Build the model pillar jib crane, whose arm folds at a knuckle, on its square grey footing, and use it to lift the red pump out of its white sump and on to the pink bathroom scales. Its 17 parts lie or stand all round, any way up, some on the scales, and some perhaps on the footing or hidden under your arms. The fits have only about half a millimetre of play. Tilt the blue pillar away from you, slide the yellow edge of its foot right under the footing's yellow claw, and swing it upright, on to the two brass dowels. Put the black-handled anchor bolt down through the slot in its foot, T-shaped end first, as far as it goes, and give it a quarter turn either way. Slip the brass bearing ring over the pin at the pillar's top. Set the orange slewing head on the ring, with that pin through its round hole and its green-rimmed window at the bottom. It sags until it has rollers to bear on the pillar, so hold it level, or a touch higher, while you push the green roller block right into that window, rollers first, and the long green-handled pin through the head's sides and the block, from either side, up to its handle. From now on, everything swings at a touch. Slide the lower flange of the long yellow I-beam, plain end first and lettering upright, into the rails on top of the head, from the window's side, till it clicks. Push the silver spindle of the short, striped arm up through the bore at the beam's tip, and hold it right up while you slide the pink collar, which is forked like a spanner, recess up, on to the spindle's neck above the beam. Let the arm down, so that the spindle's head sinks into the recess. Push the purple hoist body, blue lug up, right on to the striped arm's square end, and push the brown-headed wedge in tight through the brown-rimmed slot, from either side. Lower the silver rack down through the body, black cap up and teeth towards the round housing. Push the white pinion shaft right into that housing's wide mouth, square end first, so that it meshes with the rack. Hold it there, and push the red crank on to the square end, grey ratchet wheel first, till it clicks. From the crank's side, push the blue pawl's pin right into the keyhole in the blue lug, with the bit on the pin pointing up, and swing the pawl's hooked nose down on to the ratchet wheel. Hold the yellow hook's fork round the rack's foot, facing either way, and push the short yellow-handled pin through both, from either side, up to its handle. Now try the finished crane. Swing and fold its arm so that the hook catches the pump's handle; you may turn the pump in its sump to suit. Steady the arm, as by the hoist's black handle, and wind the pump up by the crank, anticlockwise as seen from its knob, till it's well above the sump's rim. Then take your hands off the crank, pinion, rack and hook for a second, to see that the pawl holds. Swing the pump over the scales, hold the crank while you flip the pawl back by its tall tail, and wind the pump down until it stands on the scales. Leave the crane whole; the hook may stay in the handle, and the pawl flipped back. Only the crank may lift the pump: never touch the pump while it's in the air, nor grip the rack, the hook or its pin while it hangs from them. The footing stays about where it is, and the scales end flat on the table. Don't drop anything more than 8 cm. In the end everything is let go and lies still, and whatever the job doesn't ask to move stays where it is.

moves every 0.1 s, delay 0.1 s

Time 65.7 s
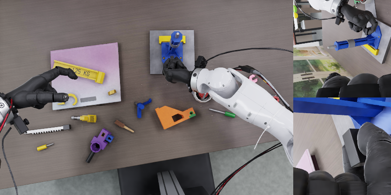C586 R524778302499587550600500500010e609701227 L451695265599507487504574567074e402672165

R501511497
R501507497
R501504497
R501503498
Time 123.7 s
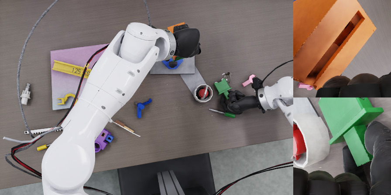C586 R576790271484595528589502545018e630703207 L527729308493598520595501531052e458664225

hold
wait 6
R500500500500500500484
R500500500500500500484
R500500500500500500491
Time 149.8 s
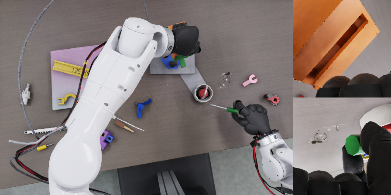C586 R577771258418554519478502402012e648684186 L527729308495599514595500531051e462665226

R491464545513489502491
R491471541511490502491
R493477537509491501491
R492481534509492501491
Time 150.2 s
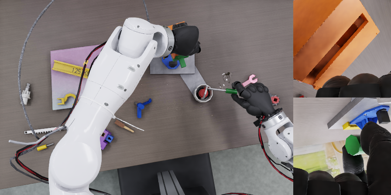C586 R573759274414550514494517402012e648684190 L527730308495599514595500531051e462665226

R492483536510492501491
R491486536509491501491
R493488535509492501491
R493491536509492502491
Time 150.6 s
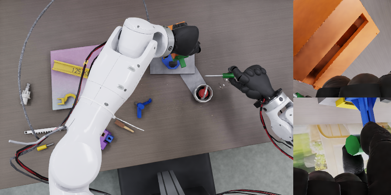C586 R569753287412548508507529404012e644690195 L527730308495599514595500531051e462665226

R491494537510491502491
R492494535509492501491
R492497535509493502491
R492500535509492502491
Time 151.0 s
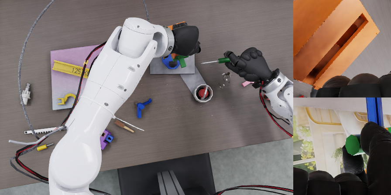C586 R566751300411545502519540410012e635698203 L527730308495599514595500531051e462665226

R493503532507493501491
R496502522504497501491
R493503515503498501491
R490505510503496500491
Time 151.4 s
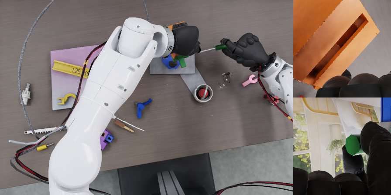C586 R564752310410544499525548416012e623704213 L527730308495599514595500531051e462665226

R489504510503497500491
R492503509503498501491
R494503505
R494502502
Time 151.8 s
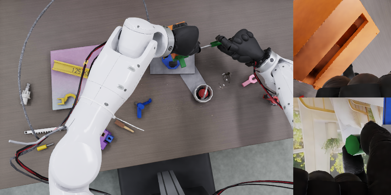C586 R560754313410543497528552419012e616706218 L527730308495599514595500531051e462665226

R493500498
R491499497
R492500497
R494500498
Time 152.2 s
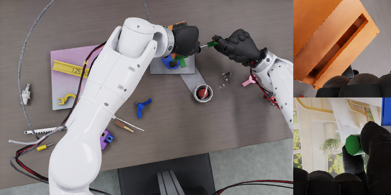C586 R558754313410543497528552419012e615707219 L527730308495599514595500531051e462665226

R497500499
hold
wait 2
R498499499
R497498499500499499492
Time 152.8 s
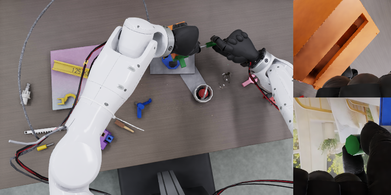C586 R556754313410543497528552419012e615707218 L527730308495599514595500531051e462665226

R496499499
R496499499
R495499498
R495499498
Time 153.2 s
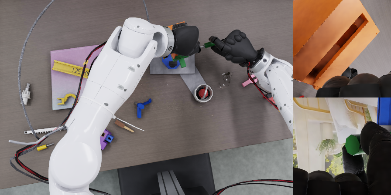C586 R555754312410544496529552420012e616707218 L527730308495599514595500531051e462665226

R495500498
R495500499
R491500497
R487500496
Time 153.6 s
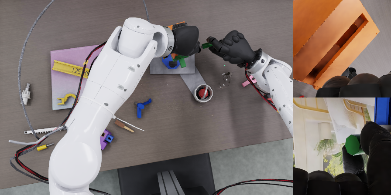C586 R553754312410544496529552419012e616707217 L527730308495599514595500531051e462665226

R485500494
R486500495
R486500495
R487500495
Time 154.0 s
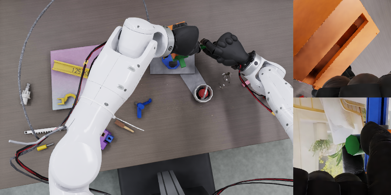C586 R548754310410544496529552419012e616708216 L527730308495599514595500531051e462665226

R487499495
R489500496
R491500497
R492500497
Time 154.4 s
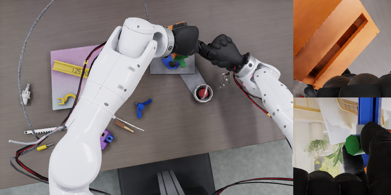C586 R543754309410544496529552420012e616708216 L527730308495599514595500531051e462665226

R492500497
R491500497
R493500498
R496500498
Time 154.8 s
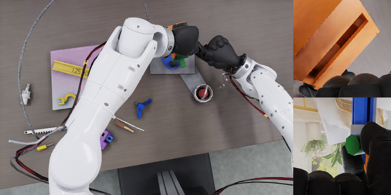C586 R540754308410544496529552420012e616709215 L527730308495599514595500531051e462665226

hold
hold
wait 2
R499500500500500500514
R499500500500500500509
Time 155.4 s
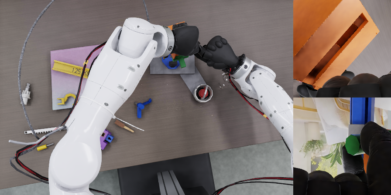C586 R540754308410544496529552420012e616709215 L527730308495599514595500531051e462665226

R499500500500500500506
hold
hold
hold
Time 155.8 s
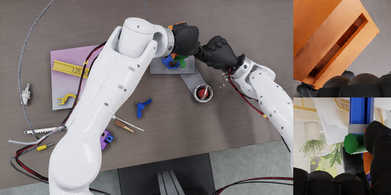C586 R540754308410544496529552420016e616709215 L527730308495599514595500531051e462665226

R501500500500500500519
R501500500500500500519
R501500500500500500508
hold
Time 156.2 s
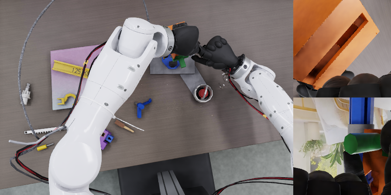C586 R540754308410544496529552420033e616709215 L527730308495599514595500531051e462665226

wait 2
R509491497
R517483495
R529471493
R536464490499499499500
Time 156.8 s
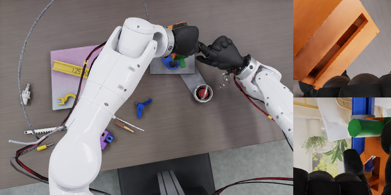C586 R544749306410544496529552419033e622706213 L527730308495599514595500531051e462665226

R544463492494499495511
R548466494490498491511
R546462493488498489515
R543458493487498489511
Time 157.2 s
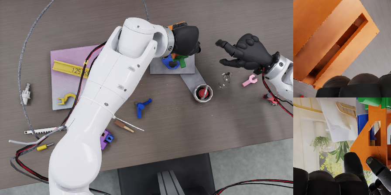C586 R562736302414550488534538414046e636694207 L527730308495599514595500531051e462665226

R535455489487497488515
R530455488487498488512
R520453485487497489515
R514454484487497488511
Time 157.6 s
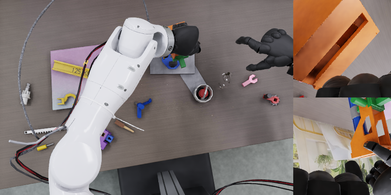C586 R576720297424559472541511410066e644679202 L527730308495599514595500531051e462665226

R505452482487497488505
R499451481487498489500
R489453480488497490500
R482455479489497490500
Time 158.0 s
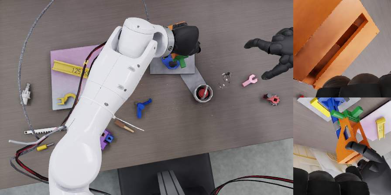C586 R578703288435562456544483412073e646672202 L527730308495599514595500531051e462665226

R485472488495498495500
R493487498
hold
hold
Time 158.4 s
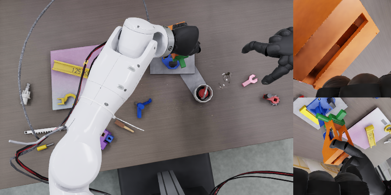C586 R574694284440563450544474414073e644671205 L527730308495599514595500531051e461665225

L501500500500493500490
L503500501500487500490
L504500501500486500490
L504500501500486500490
L502499500500492499490
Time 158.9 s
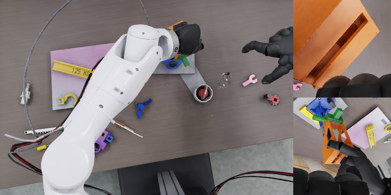C586 R574694284440563450544474414073e644671205 L528730309492599513588501547051e458666225

hold
hold
hold
hold
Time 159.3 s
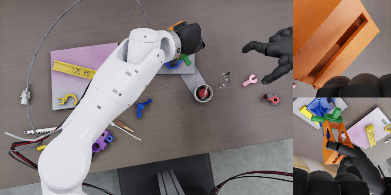C586 R574694284440563450544474414073e644671205 L529729309492599513586500551051e457666225

L500500500500500500514
L500500500500500500507
L500500500500500500505
hold
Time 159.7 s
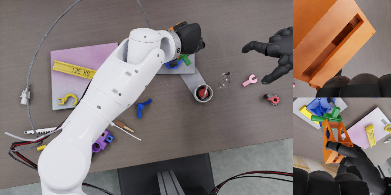C586 R574694284440563450544474414073e644671205 L529729309493599513586500551054e457666225

hold
hold
L500500500500500500524
L500500500499500500524
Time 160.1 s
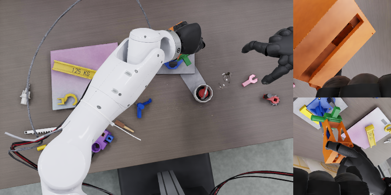C586 R574694284440563450544474414073e644671205 L529729309493599513586500551060e457666225

L500500500499500500512
hold
hold
hold
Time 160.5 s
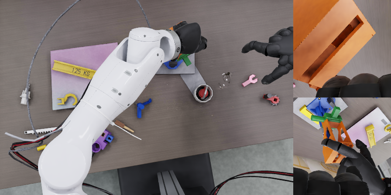C586 R574694284440563450544474414073e644671205 L529729309493599512586500551078e456666224

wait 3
L503491495
L506481490
L498483480
L487492472
L486499475
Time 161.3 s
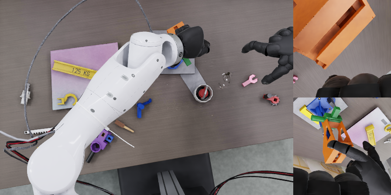C586 R574694284440563450544474414073e644671205 L528724303493599512586500552078e451663223

L485504478500501500496
L479509478
L473514477
L485511484
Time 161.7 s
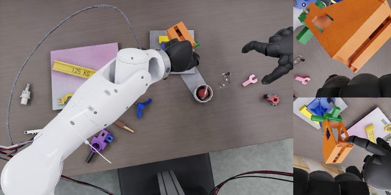C586 R574694284440563450544474414073e644671205 L520726294493599512586500551076e439663218

L483512486501497501496
L476514486502495500495
L469519483501494500500
L482512488501496501500
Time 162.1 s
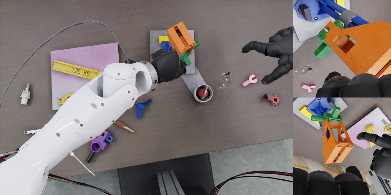C586 R574694284440563450544474414073e644671205 L512731289492599514583499555071e430665212

L481512491501495501500e485511486
L475514492503492500500e481513482
L467519491502489500500
L482512492501494500500
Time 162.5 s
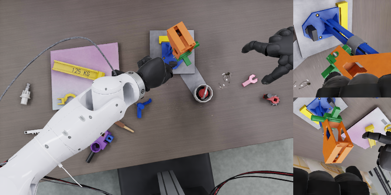C586 R574694284440563450544474414073e644671205 L502736286490598516577497564071e423668206

L481513494501493501491
L474516495502491501491
L467521493501489501500
L480514495500493501500
